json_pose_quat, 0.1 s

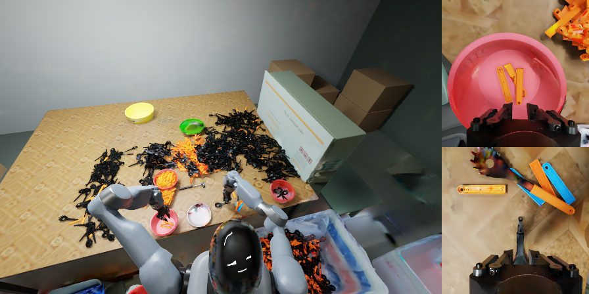R 568 19 32, -6 14 -99, -93 -36 0, 24. L 385 389 77, -6 -19 -98, 94 -34 0, 23. Camera -109 45 1310, 70 2 -71, 7 -100 3
{"right": {"position": [0.568, 0.019, 0.032], "rotation": [0.042, -0.821, 0.566, 0.063], "gripper": 0.024}, "left": {"position": [0.385, 0.389, 0.077], "rotation": [0.058, 0.814, 0.572, -0.080], "gripper": 0.023}}

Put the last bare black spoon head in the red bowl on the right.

{"right": {"position": [0.569, 0.020, 0.023], "rotation": [0.042, -0.822, 0.565, 0.061]}, "left": {"position": [0.384, 0.389, 0.077], "rotation": [0.057, 0.814, 0.573, -0.081], "gripper": 0.024}}
